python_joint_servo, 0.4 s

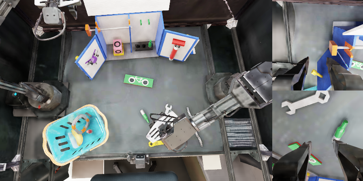R joints 30 21 2 160 -80 82, -132 -84 92, 39 0 -92, -63 73 -27, 33. L joints 55 -4 -8 0 101 140, 275 264 293, 0 -1 -100, 4 -100 1, 32. Camera -182 14 814, 25 -1 -97, -5 -100 -1
right.servo_j([0.530, 0.366, 0.034, 2.793, -1.395, 1.434])
right.gripper.move(0.033)
left.servo_j([0.959, -0.069, -0.134, -0.001, 1.761, 2.441])
left.gripper.move(0.032)

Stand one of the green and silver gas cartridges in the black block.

right.servo_j([0.600, 0.390, 0.029, 2.748, -1.303, 1.684])
left.gripper.move(0.033)
